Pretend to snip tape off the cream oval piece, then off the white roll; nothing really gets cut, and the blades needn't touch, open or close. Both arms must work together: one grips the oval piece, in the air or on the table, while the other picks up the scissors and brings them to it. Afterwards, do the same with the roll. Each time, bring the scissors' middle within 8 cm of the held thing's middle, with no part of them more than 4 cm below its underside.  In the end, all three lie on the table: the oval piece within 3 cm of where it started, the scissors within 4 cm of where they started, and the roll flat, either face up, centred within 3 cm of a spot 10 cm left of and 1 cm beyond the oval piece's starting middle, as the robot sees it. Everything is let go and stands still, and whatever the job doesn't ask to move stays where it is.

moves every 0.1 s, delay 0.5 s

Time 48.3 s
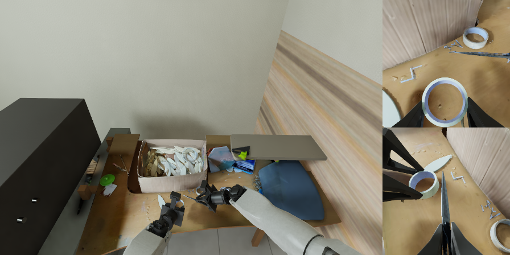C538 R507704378420555524528499596009e593629275 L486709373527555579594501467044e436647234 E500538

R494501503500499500492 L501497501
R493500503 L501498501
R493499503
R496498502
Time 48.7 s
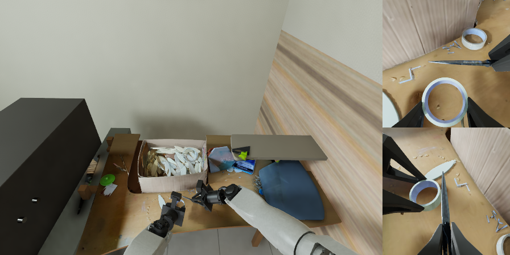C538 R502704378419554522526500596009e588629277 L487709374527555579594501467044e436647234 E500538

R499498501
hold
R502500501
R503500501
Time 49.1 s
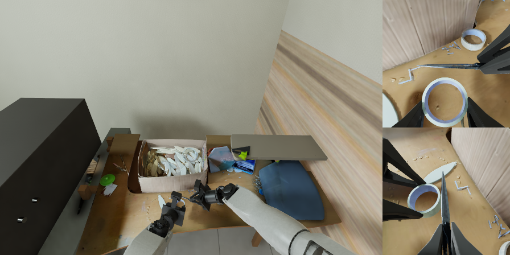C538 R500705379419554522526500597009e586628278 L487709374528555579594500467044e436647234 E500538

R502500501
R502500501
R502500501
R502500501
R503500501
R502499501
R501499501
hold
R505499500500506499492 L487498501499499501490
R510499499499513498492 L474498502
R512503491496516498492 L464499505498499501490
R515509487495518498492 L454499508497498502490
R509507488497511499492 L469500505497498502490
R505505487497511499492 L474501504
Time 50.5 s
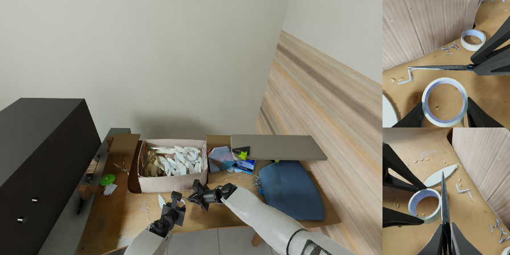C538 R499704380420555525529498596009e587629277 L487709374528555579594500467044e435647234 E500538

R505502491497516498492 L473500508498499501490
R503501488497518499492 L468500511497498501490
R502508484496518498492 L463500513497498502490
R501513481495519498492 L462499514497498502490
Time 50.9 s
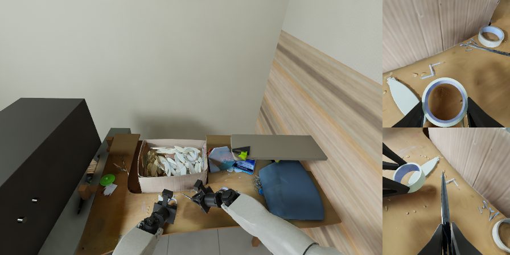C538 R503706377428558539549501587009e592633269 L473709375525558578595501469044e431645234 E500538

R498512481495518499492 L465500512497498502490
R493510483495518499492 L469502512497498501490
R493510485496518499492e470515472 L472503511497498501490
R493509488496518499492e466513474 L473503511497498501490
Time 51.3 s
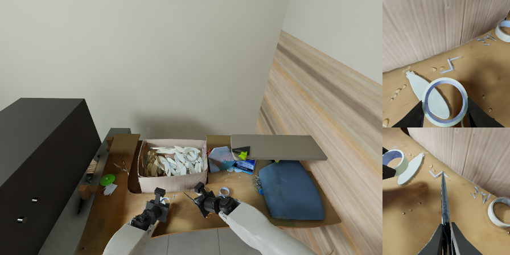C538 R506706376441561553567501574009e594638262 L466710377525560576595500469044e428644236 E500538

R492510487496519499492 L473503511497498501490
R491513487495518499492 L474504511497498501490
R491513489496518500492 L476505511497498501490
R493513492496519499492 L480507510497498501490
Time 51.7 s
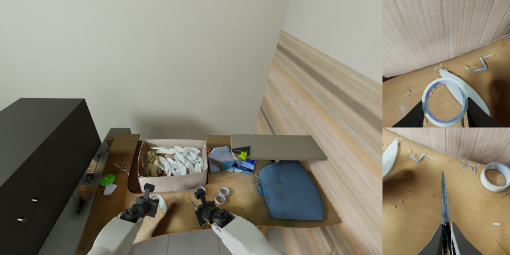C538 R509712371460566563585502552009e588644251 L454711382522563575596500472044e424641240 E500538

R495514494496519499492 L482508509497498501490
R493510496497516500492 L488508506497499501490
R491507496497512500492 L495508504
R494508497498506500492 L501509502e511500506
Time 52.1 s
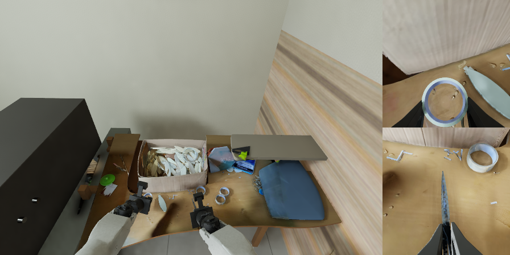C538 R508716368483570569597501523009e573648243 L443714386519566572597500474044e424639246 E500538

R497508499 L503509501e511501504
R501508500 L503507500
R503506501 L502505499
R501501501500500500521e506498506 L499501501499499500520
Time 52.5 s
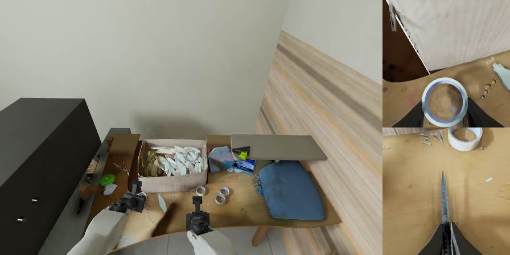C538 R508720367500573569600499501009e561648241 L436717388516569571597501477044e424638250 E500538

R501501499500500500521e506498505 L499498502500499500520
R504500500500500499516 L499497502500500501518
R503500500
L499498501
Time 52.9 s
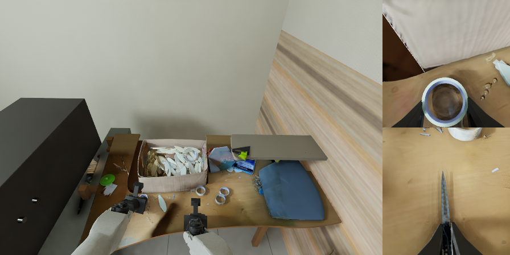C538 R507723367502573568600500498009e558648241 L438721388517569570597500476044e427638251 E500538

R502501499 L499498501
L499498500
R501479496500500499532 L498477496500500500511
R501457492500500499532 L497455492500500500511
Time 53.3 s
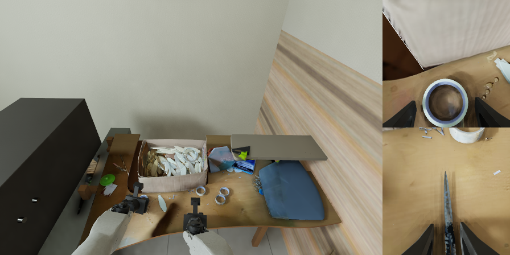C538 R506723367501573568600500498028e559648243 L438722388517569570597500476062e427638251 E500538

R499448483500500501519 L494444484501500499506
R500453473 L484453472
R501477478 L488480475
R501497488 L496500485
R502505496 L502506493
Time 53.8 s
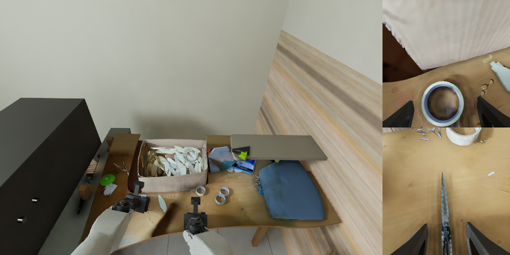C538 R507718367503573568600499497049e560648241 L440716388517570570597500476070e425638249 E500538

R502500500 L504501497
R502499500 L501498500
L499498500
R502500499 L498499500
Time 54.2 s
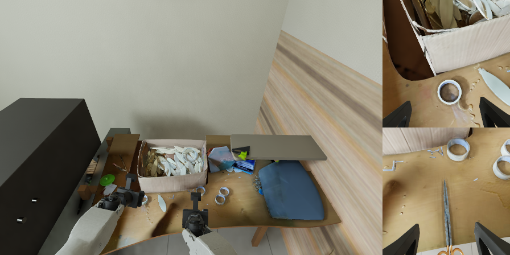C538 R506704359502573568600500497059e563651232 L434700382516569571597501478072e415638239 E500538

L498499500
R502500499 L498498500
L498498500
L498499500
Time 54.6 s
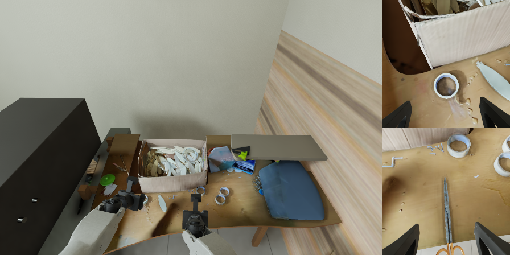C538 R506704359502573568600500497059e563651232 L436701381517569570597500477072e416638238 E500538

L498499500
L498498500
L499498500
L498499500
L498499500
L498498500
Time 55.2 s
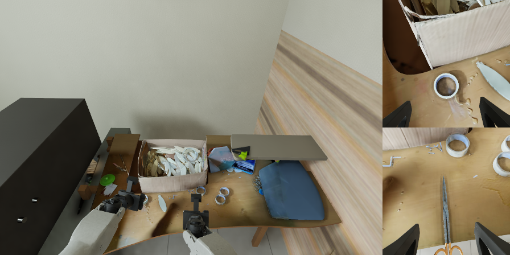C538 R507704359502574568600499497059e564651232 L436701381517569570597500477072e416638238 E500538

L499498500
L498498500
L498499500
hold
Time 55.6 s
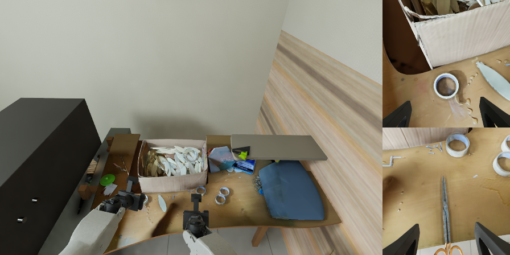C538 R507704359502574568600499497059e564651232 L436701381517569570597500477072e416638238 E500538

L498498500
L499498500
L499499500
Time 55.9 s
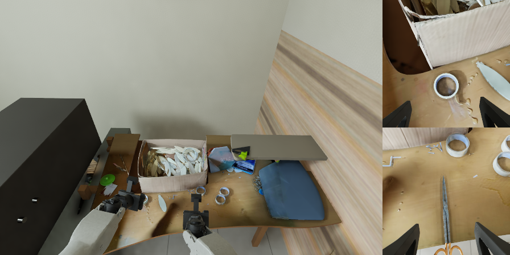C538 R507704359502574568600499497059e564651232 L436701381517569570597500477072e416638238 E500538

done
